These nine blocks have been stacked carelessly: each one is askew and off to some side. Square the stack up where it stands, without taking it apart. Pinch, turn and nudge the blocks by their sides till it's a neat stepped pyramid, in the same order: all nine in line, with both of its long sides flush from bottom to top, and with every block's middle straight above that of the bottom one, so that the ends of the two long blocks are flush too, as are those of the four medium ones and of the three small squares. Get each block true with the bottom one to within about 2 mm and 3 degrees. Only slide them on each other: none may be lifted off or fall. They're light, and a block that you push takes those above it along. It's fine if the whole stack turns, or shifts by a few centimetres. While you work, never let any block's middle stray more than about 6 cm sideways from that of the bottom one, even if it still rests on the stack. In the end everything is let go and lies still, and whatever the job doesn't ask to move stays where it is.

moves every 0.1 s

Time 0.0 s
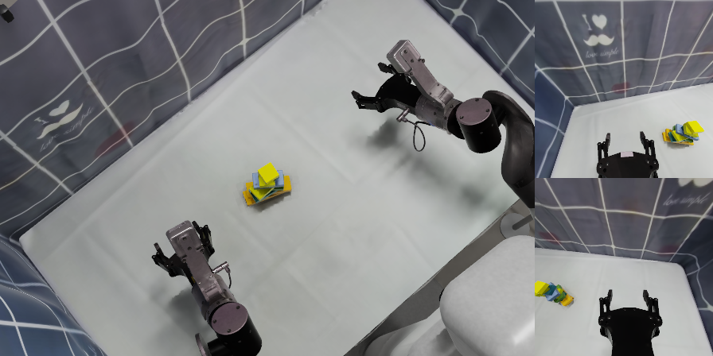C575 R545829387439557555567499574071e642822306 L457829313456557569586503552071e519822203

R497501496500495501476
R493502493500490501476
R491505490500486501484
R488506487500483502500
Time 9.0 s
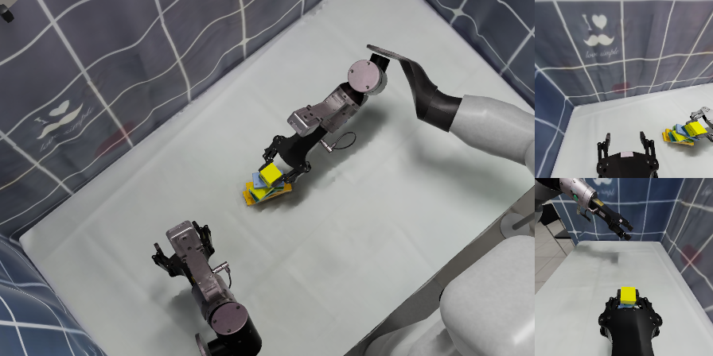C575 R498841342433543439433500574032e613804347 L457829313456557569586503552071e519822203

R498499503501489499500
R498499501500495500500
R498499501e497493505
Re501495505
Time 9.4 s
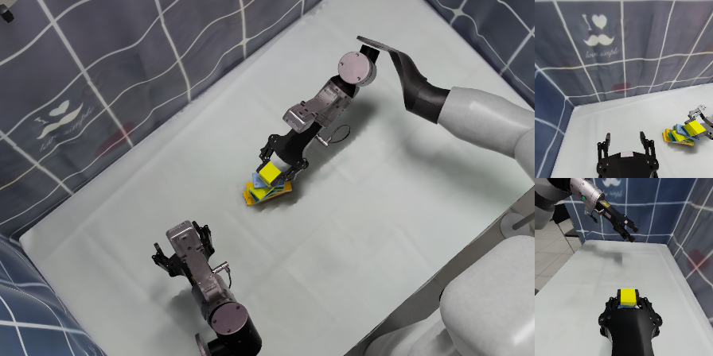C575 R497841342437542435428500569032e608801349 L457829313456557569586503552071e519822203

R501502503
hold
hold
hold
hold
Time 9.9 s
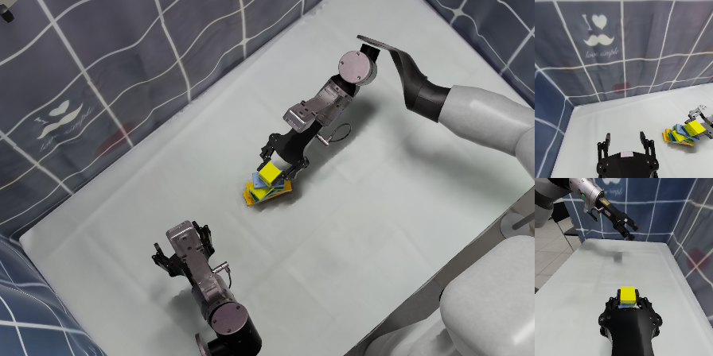C575 R497841343437543435428500569032e608800349 L457829313456557569586503552071e519822203

R500503500500500500512
R500506500500500499512
R499508499500501499508
R499508499
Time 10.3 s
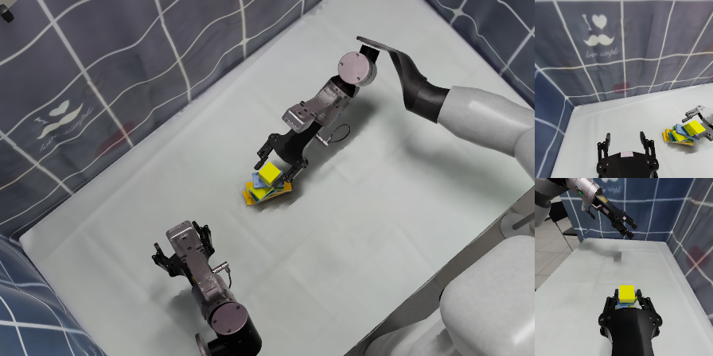C575 R497843343437543436429500570043e608800349 L457829313456557569586503552071e519822203

R500507499e502495505
R501505499500500500488e502492507
R502503502502500499488
R501502501501504499492
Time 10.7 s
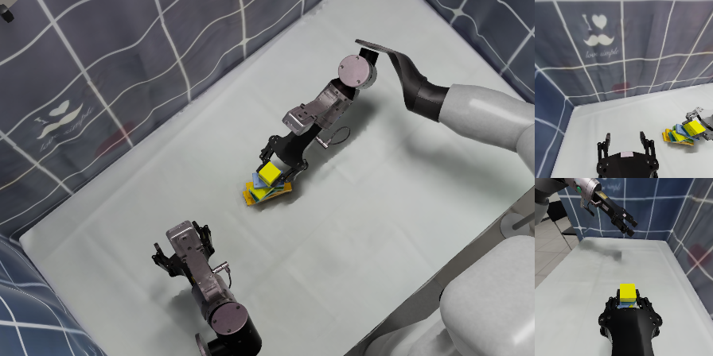C575 R497845343436544437430500571033e610799351 L457829313456557569586503552071e519822203

R500500500500509500500
R502501499500513500500
R502501499500516500500
R503501497500517500500
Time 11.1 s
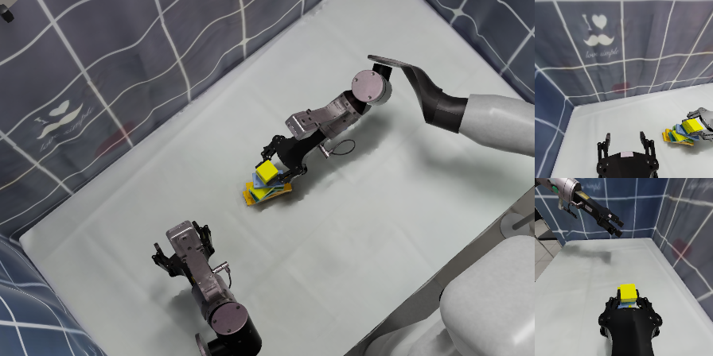C575 R496844344424544452446499584032e620802349 L457829313456557569586503552071e519822203

R503501497499517500500
R503501496499517500500
R503501497500517500500
R503501496500517500500
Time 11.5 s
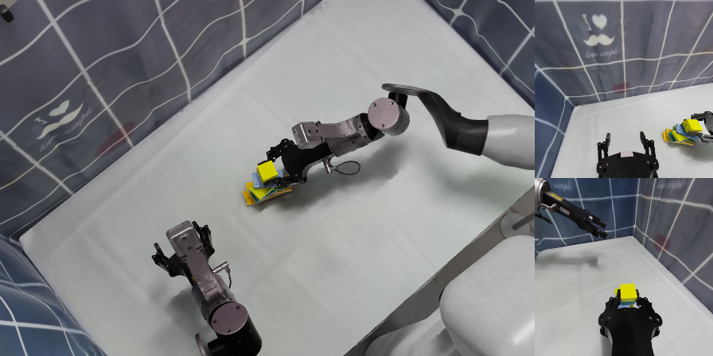C575 R496844345414544474471498596032e630807343 L457829313456557569586503552071e519822203

R503501496499517500500
R503501496499513500500
R502501496499510500500
R500500496499506501500
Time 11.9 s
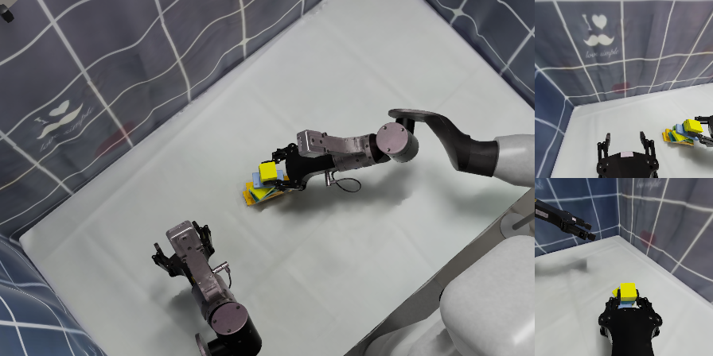C575 R496845344410543491489498599032e634811338 L457829313456557569586503552071e519822203

R500500496
hold
hold
hold
hold
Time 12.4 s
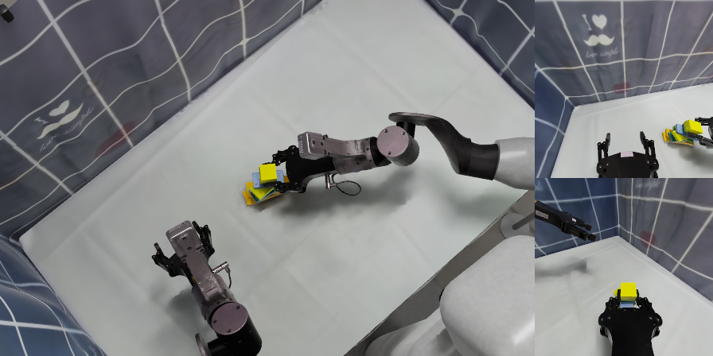C575 R496845344410543491490499599032e635811337 L457829313456557569586503552071e519822203

R500503499500499500512
R501506499500499500512
R502509499500499499508
R502509499
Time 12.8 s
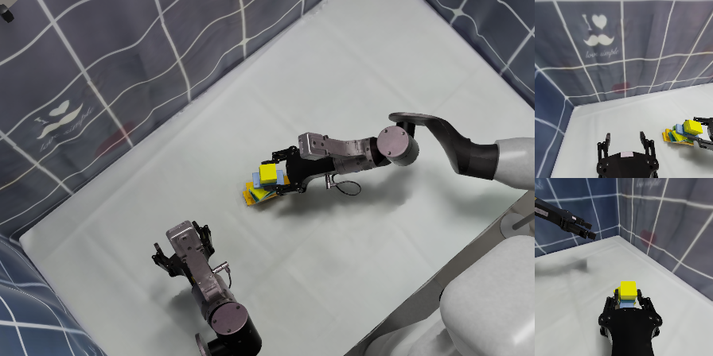C575 R497846344410543491489499599043e635811337 L457829313456557569586503552071e519822203

R502509499
R502506499500499500488
R501504498500499500488
R501503499500496499492
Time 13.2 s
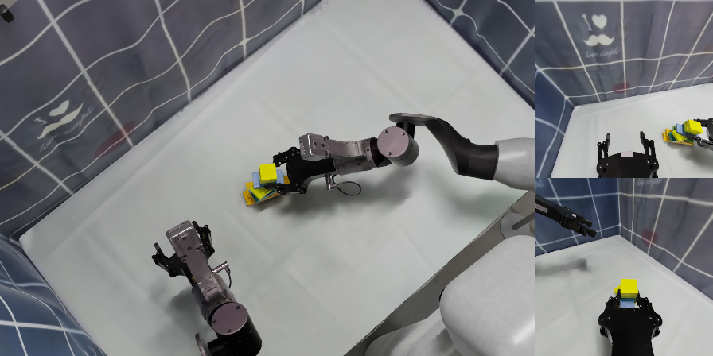C575 R497848343410542489487499599033e634811337 L457829313456557569586503552071e519822203

R501502499500492499500
R501501502501487499500
R501502502501484499500
R501501505501485499500
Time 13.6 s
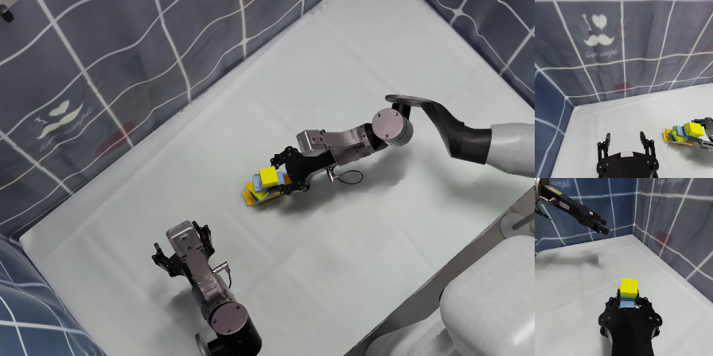C575 R497848342414543471468500595032e630808342 L457829313456557569586503552071e519822203

R500501505501485499500
R500501503501484500500
R499501503500484500500
R499502503500484499500
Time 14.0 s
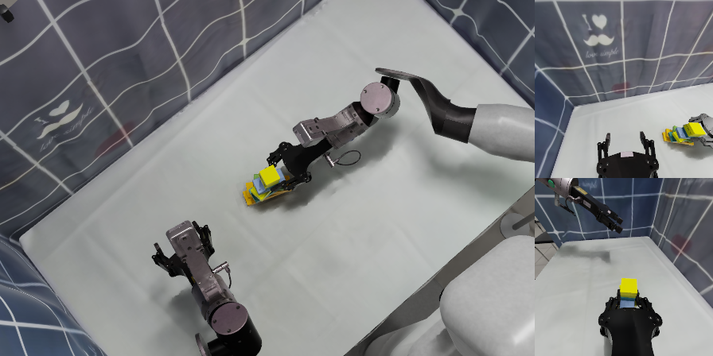C575 R498848342424542451446500584032e622804347 L457829313456557569586503552071e519822203

R499501503501484499500
R499501503501487499500
R499501503501490499500
R500501502501495499500
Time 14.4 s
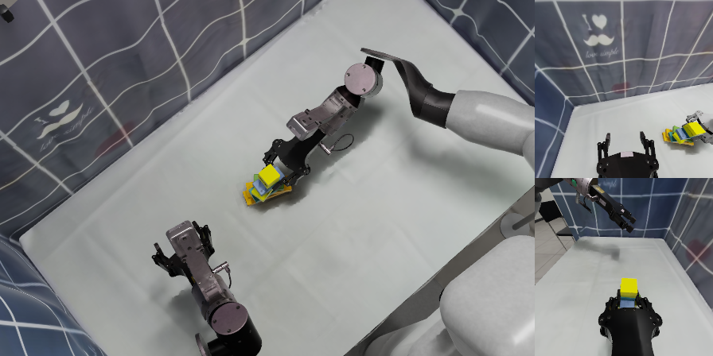C575 R498848342434543439432499573032e612801350 L457829313456557569586503552071e519822203

R500501502
hold
hold
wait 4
R500500500500495500500
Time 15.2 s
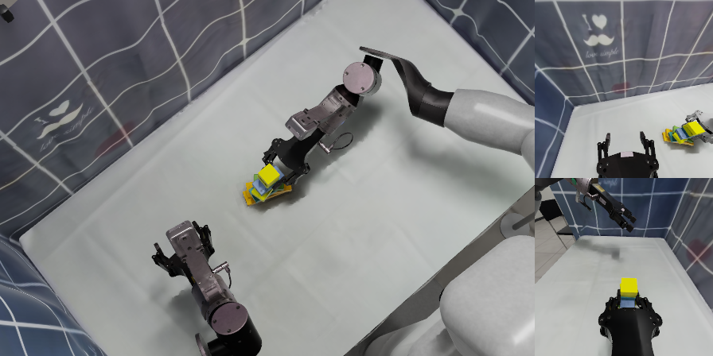C575 R498848343435544438431500572032e609800350 L457829313456557569586503552071e519822203

R500500500499490500500
R497499501500486500500
R497499501500484500500
R496498502500486500500
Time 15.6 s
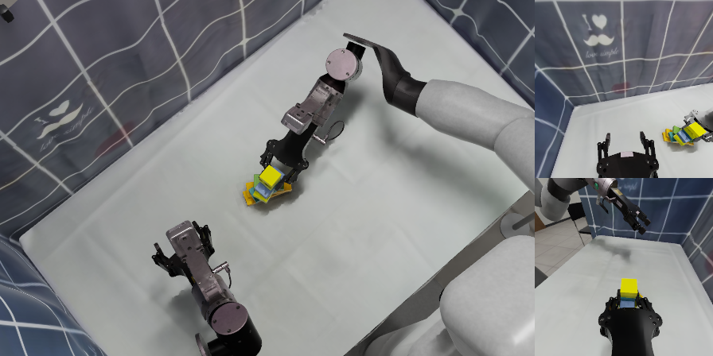C575 R498847341448540425418501557032e595793350 L457829313456557569586503552071e519822203

R498501504505491499500
R503504506507494498500e476471504
R502503504504497499500e487484501
R503506502503498498500
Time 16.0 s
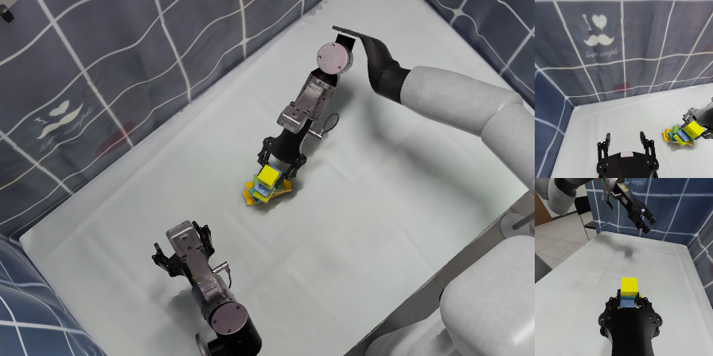C575 R498848343453545424414499551032e586783352 L457829313456557569586503552071e519822203

hold
hold
hold
hold
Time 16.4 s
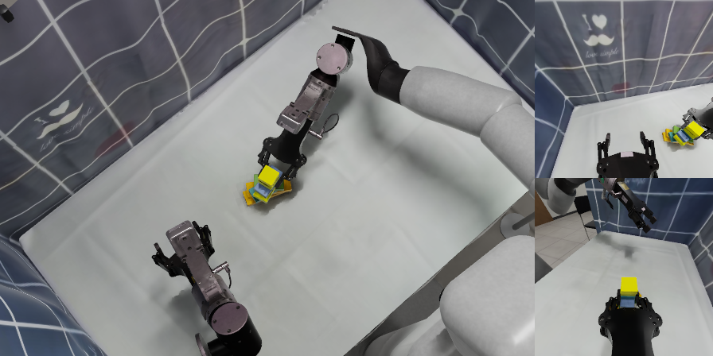C575 R498848342454545423414499551032e586783352 L457829313456557569586503552071e519822203

hold
hold
hold
R499500500499505500514
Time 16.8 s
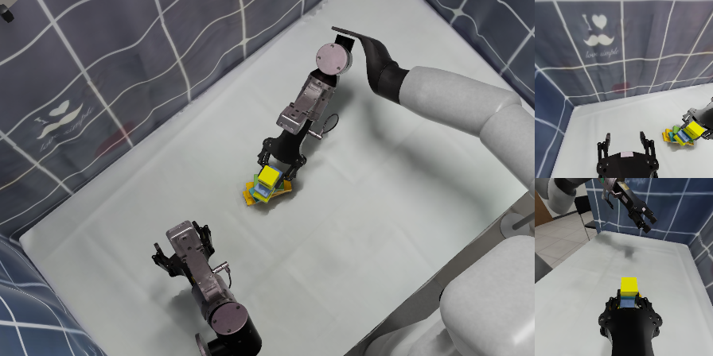C575 R497848342453545424415499553034e587783352 L457829313456557569586503552071e519822203

R499500500498510500514
R503504499499506500509
R502507497
R499508496
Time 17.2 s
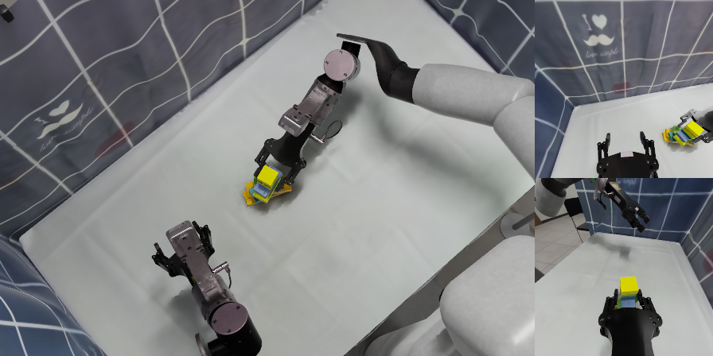C575 R497849342447544427419499558045e592782356 L457829313456557569586503552071e519822203

R499509496
R499508497
R500505498500500500486
R501503499500500500486
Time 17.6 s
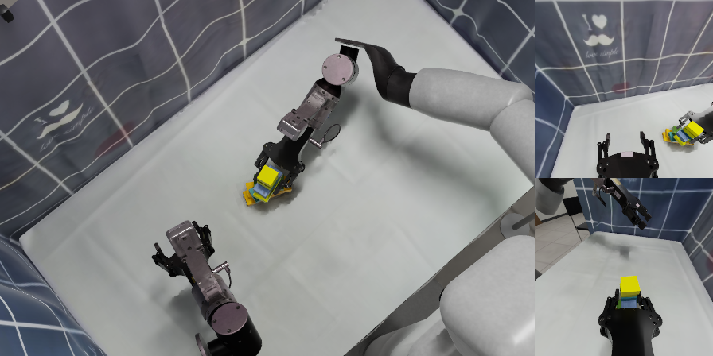C575 R497851341447544427419499558037e592783355 L457829313456557569586503552071e519822203

R500502500500504500491
R500502501500509499500
R503501501499514499500
R504500501500517500500
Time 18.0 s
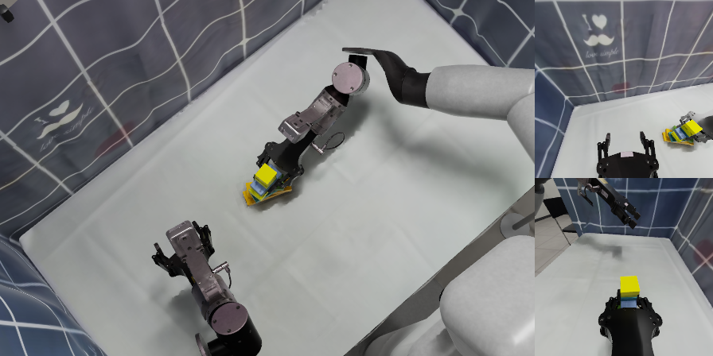C575 R495852342436544437430499571032e601781359 L457829313456557569586503552071e519822203

R505500500500517500500
R504500499499516500500
R504501499499517500500
R504502499499518500500
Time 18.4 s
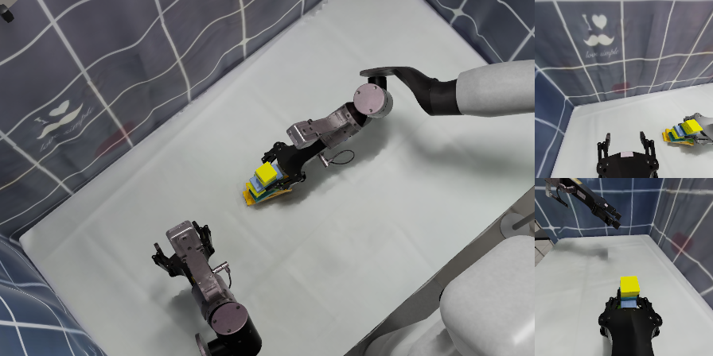C575 R495851343421543457451498587032e613779363 L457829313456557569586503552071e519822203

R504502498499517499500
R504502498499517499500
R504502498499517500500
R504502498499517500500
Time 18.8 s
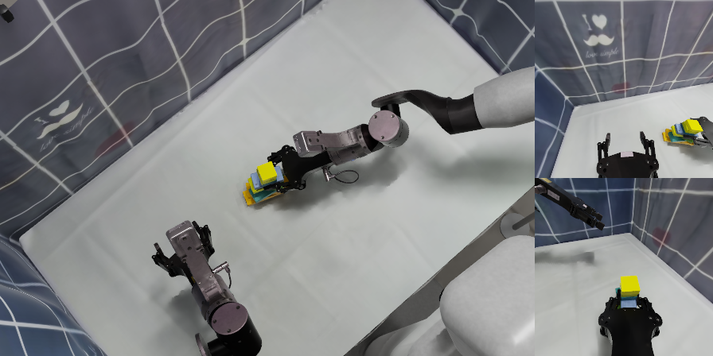C575 R496851344412543479475497597032e621780363 L457829313456557569586503552071e519822203

R504502498499518499500
R503502498499518499500
R503502497499514500500
R503502497499511500500
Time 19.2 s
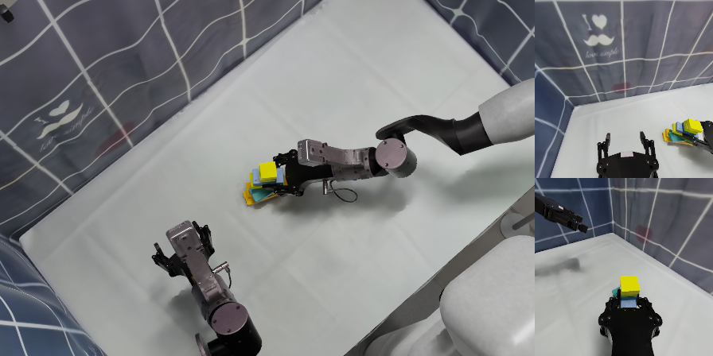C575 R496851345410543500499497600032e623783362 L457829313456557569586503552071e519822203

R502502497499506500500
R501502496
R501502498
hold
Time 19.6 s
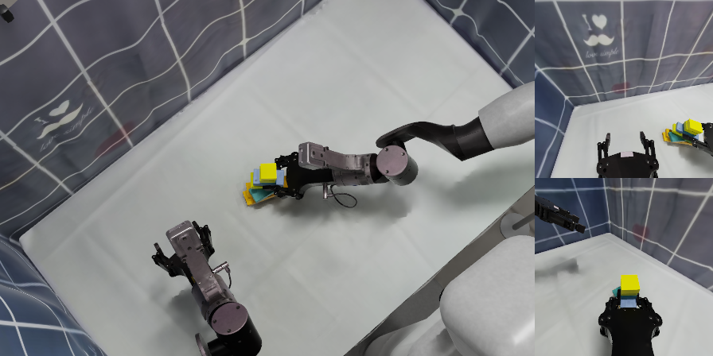C575 R497852344410543503502498600032e623784361 L457829313456557569586503552071e519822203

hold
R501504499499499499513
R502506499499498499513
R503508500500498500509
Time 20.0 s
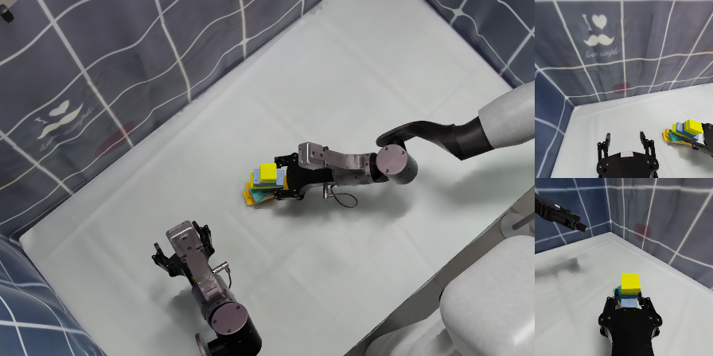C575 R497853344410543501500498600043e623784361 L457829313456557569586503552071e519822203

R503509500
R504510499
R503506499500499499487
R502503499500499499487
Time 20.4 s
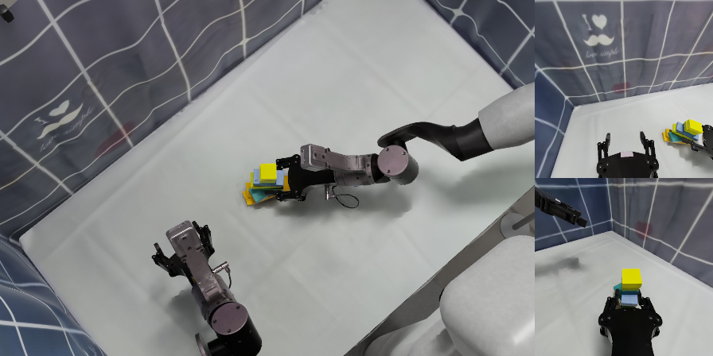C575 R498855344410543500499498600037e623785361 L457829313456557569586503552071e519822203

R501502500500495499491
R501502500500491499500
R502501504501487500500
R502501504501484500500
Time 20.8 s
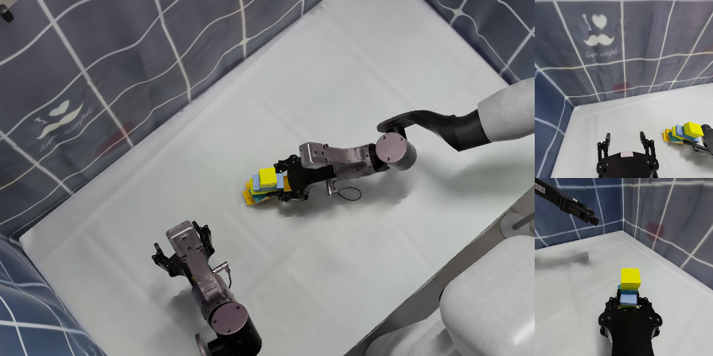C575 R498855342411543484482499598032e622783362 L457829313456557569586503552071e519822203

R502502505501484499500
R501502504501484499500
R501501503500483499500
R501501503500483499500
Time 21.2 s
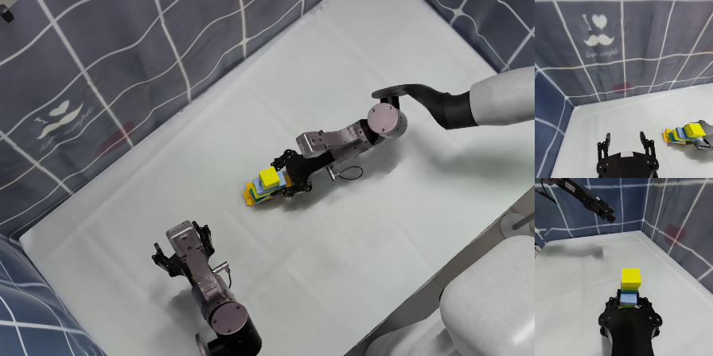C575 R499855342418543462457500590032e618781362 L457829313456557569586503552071e519822203

R500501504501487500500e487504498
R500502504501490500500e489505497
R500501502500495500500
R499501502
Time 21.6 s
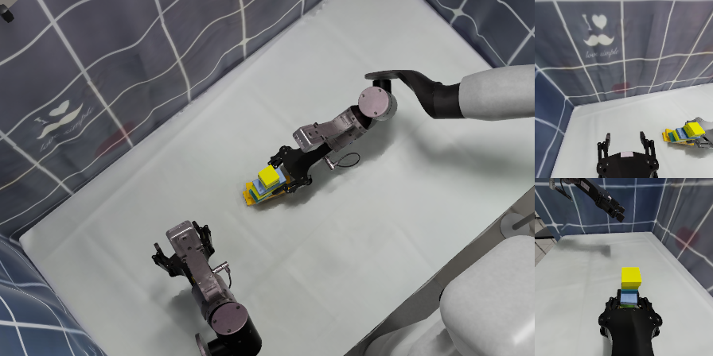C575 R499855342423543452447499585032e614782362 L457829313456557569586503552071e519822203

hold
hold
R500504500500500500513
R500507500500501500513
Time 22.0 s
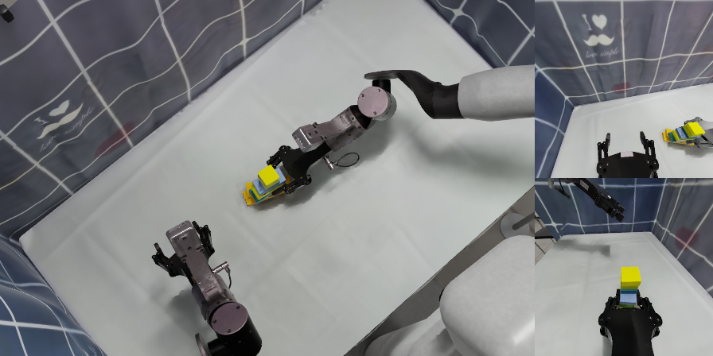C575 R498856343423543453447498585039e613782361 L457829313456557569586503552071e519822203

R500509499500501499509
R499509499
R499509500
R500506500499501500487
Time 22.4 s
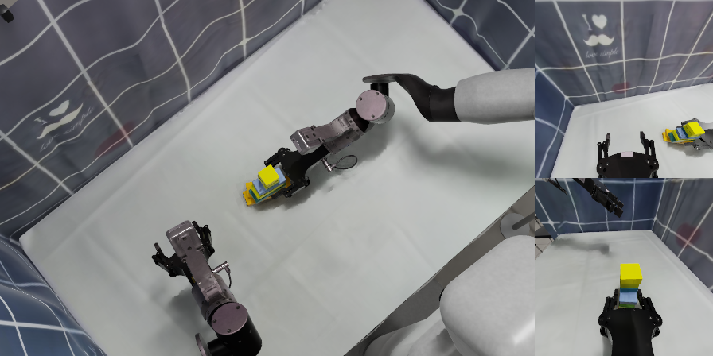C575 R498858342423544453448499585043e613784361 L457829313456557569586503552071e519822203

R501503499499500500487
R501501500500504500491
R500501501500508500500
R502501500500512500500
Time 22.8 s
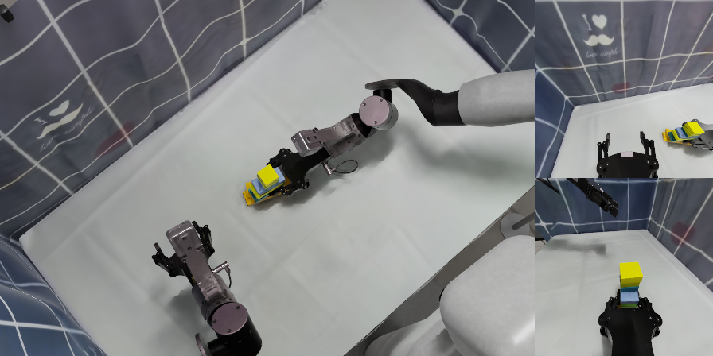C575 R497859343419543460455498589032e615784361 L457829313456557569586503552071e519822203

R502501500500514500500
R503501499499514500500
R503501499499515499500
R503501499499513499500
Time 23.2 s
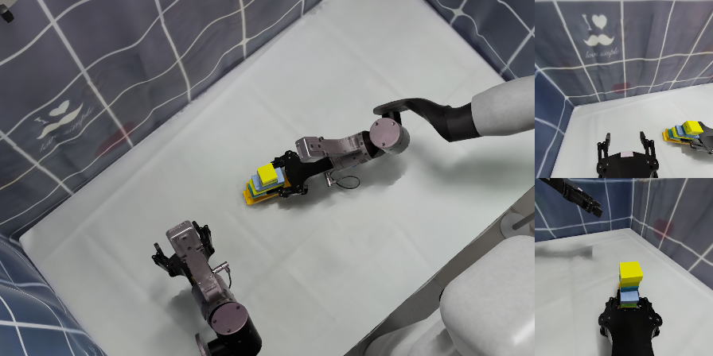C575 R497859344412543479475498597032e620785361 L457829313456557569586503552071e519822203

R503501498499510500500
R502501499500505500500
R502501499
Re504504498
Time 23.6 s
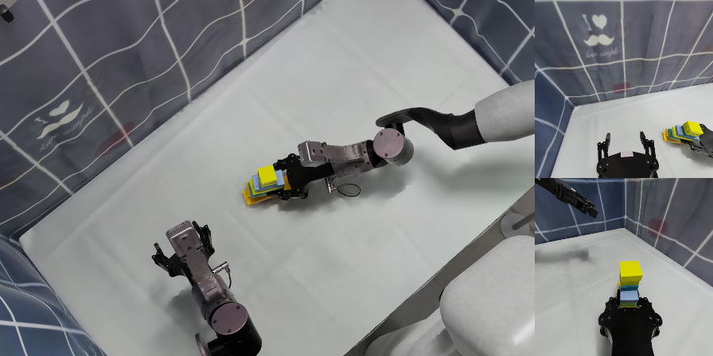C575 R497859343411543484482498598032e622786360 L457829313456557569586503552071e519822203

Re504504498
hold
hold
hold
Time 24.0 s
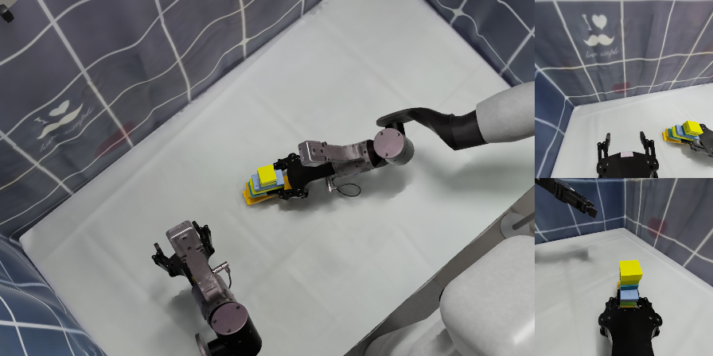C575 R498859343411543484482498598032e623787360 L457829313456557569586503552071e519822203

R500504500500499500512
R499507499500499500512
R498508500500499500508
R498507498
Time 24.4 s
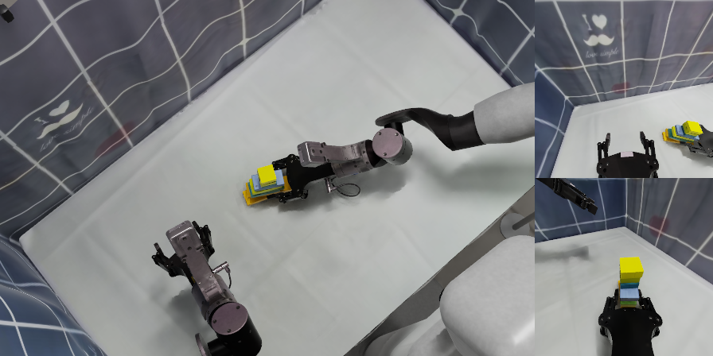C575 R497861343411543483481499598043e622787359 L457829313456557569586503552071e519822203

R499507499500499500500
R499505498500499500488
R500503500500499500488
R500501499500494500492
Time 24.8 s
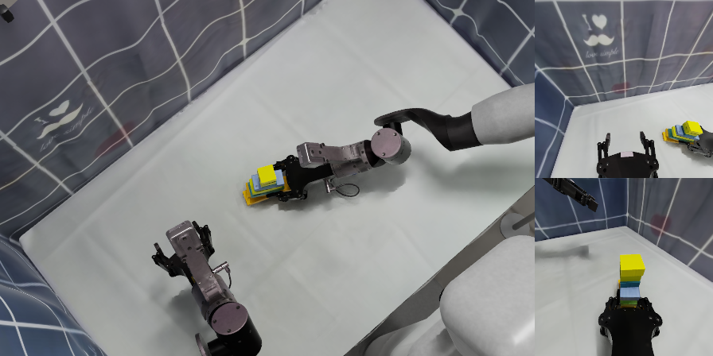C575 R497862343412543480478499597033e621788359 L457829313456557569586503552071e519822203

R500501498500490500500
R499500500501489500500
R499500500501488500500
R499500502500493500500
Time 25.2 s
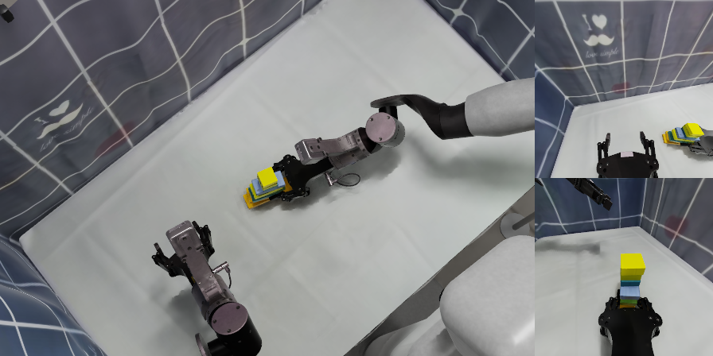C575 R498862342416543467463499593032e618787360 L457829313456557569586503552071e519822203

R498500503
hold
hold
hold
R497500498500497500494
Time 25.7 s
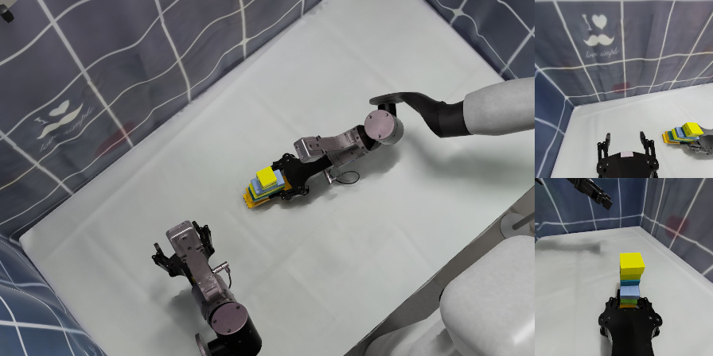C575 R498863342417543465461499592032e617787359 L457829313456557569586503552071e519822203

R495500496500494500494
R495500497500495500495
R496499498500496501505
R497499498500496501500
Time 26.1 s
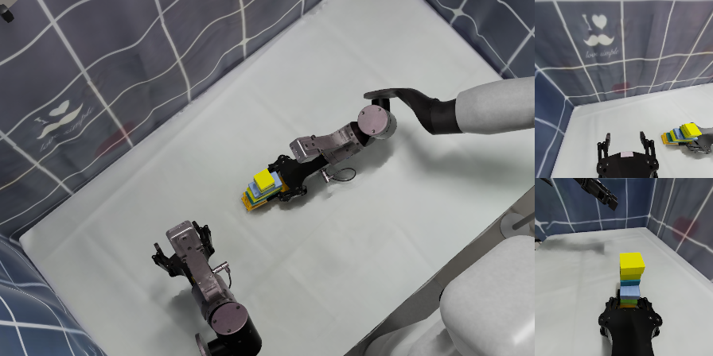C575 R496863341419543459455500589031e613787359 L457829313456557569586503552071e519822203

R498500499
hold
R499499500501500500514
hold
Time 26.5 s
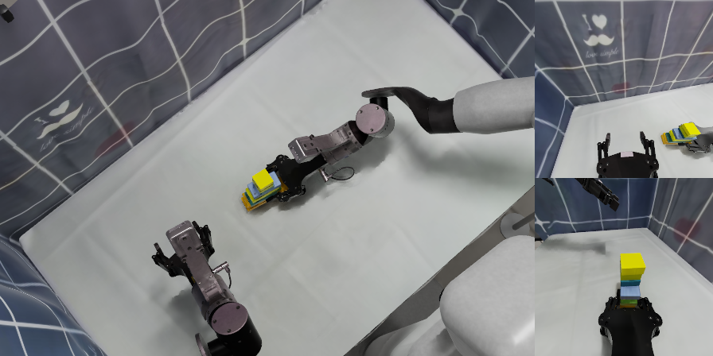C575 R496862341420543458454499589038e613787359 L457829313456557569586503552071e519822203

R500500499500500500496
R500501500500500500490
R500501500500500500493
hold
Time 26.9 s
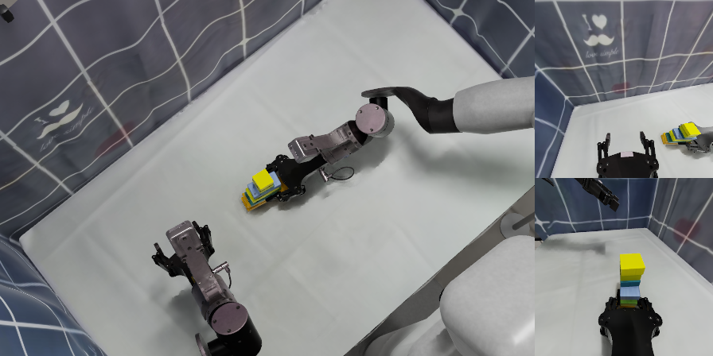C575 R496862341420543458454499589032e612787359 L457829313456557569586503552071e519822203

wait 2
R500500500500500500494
R500499500500500500494
R499499499500498500495
R498500498500496500500
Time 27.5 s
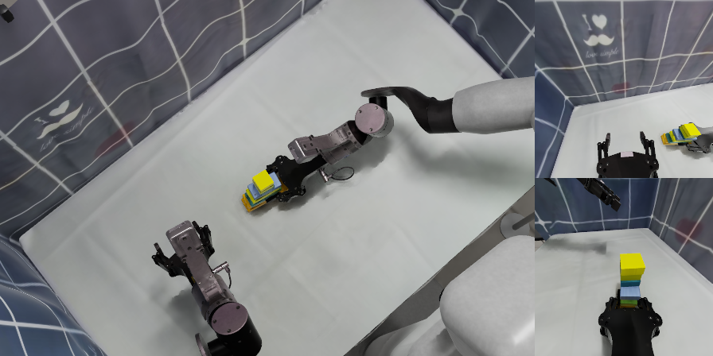C575 R496862340421543457452499588031e612788359 L457829313456557569586503552071e519822203

R497500498500497500500
R498500499500498500506
hold
hold
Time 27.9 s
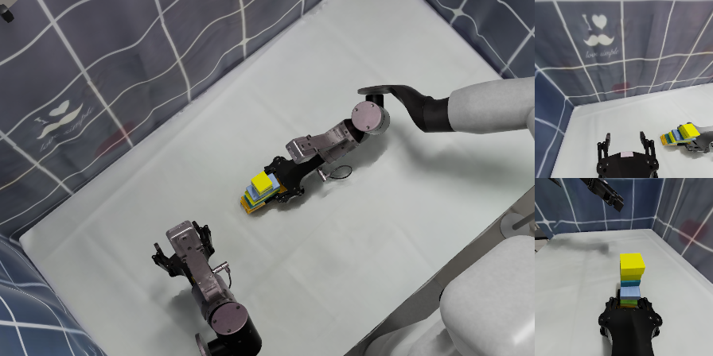C575 R495863339422543454449499586031e610788358 L457829313456557569586503552071e519822203

R499500501500500500514
R499500501
R500499500500500500496
R500499500500500500490
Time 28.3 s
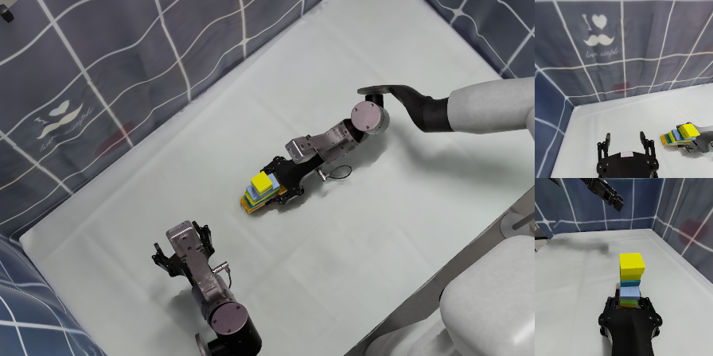C575 R495863339422543454449499586036e610788358 L457829313456557569586503552071e519822203

R500499500500500500493
hold
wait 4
L503514502501500500500
L506529505502500501500
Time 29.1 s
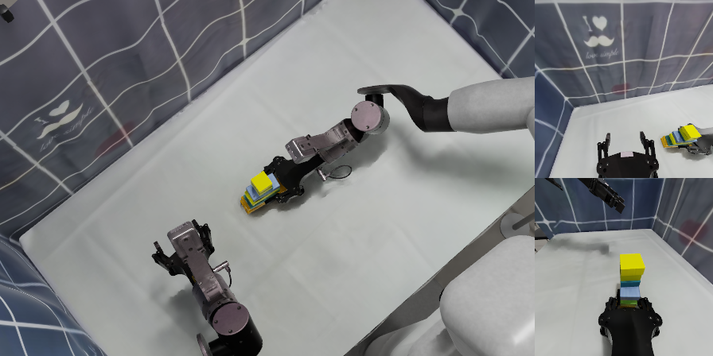C575 R495862339422543454449499586032e610788358 L457831314455555570585503552071e520822202

L507529502
L508529502500500499500
L508531505502500501500
L512539506502500500500
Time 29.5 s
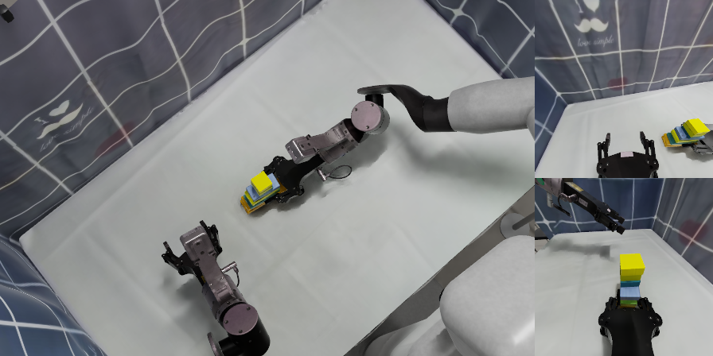C575 R495862339422543454449499586032e610788358 L460843316454552572585503552071e524822199

L509527503
L511525505501500499500e504499497
L512528508502500501500e505500498
L515532507501501500500
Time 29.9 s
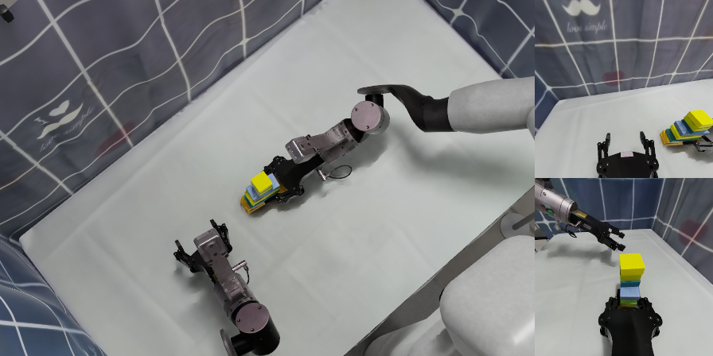C575 R495862339422543454449499586032e610788358 L464853319454550573585502552071e527822198

L516529509502500500500
L517525510503500501500
L516522508
L513516507501500500500
